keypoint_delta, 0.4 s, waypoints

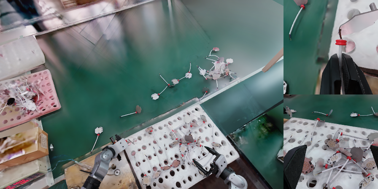R 274 775 160, -63 26 73, 75 0 66, 82. L -99 870 239, 41 69 59, 57 30 -76, 3. Camera 953, 0 84 54, 100 0 0

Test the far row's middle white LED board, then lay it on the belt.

R500500500 L485508536458502525464498515
